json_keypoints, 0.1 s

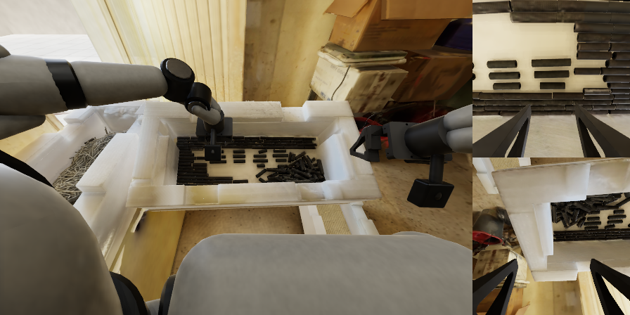R 325 -249 136, 56 3 -83, 1 100 5, 89. L 473 128 34, 31 4 -95, -3 100 3, 55. Base. Camera 62 61 386, 70 0 -72, 1 -100 0
{"right": {"points": [257.7, -252.7, 235.1, 324.6, -303.2, 133.4, 325.5, -194.1, 138.4]}, "left": {"points": [435.9, 123.0, 148.2, 471.5, 164.9, 35.2, 474.0, 90.4, 33.0]}, "base": [0.0, 0.0, 0.000]}

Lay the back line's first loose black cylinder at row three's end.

{"right": {"points": [257.6, -252.8, 235.2, 324.5, -303.4, 133.4, 325.5, -194.3, 138.5]}, "left": {"points": [442.0, 124.6, 135.8, 477.2, 167.3, 22.7, 479.9, 91.3, 20.4]}, "base": [-0.2, 0.0, 0.000]}
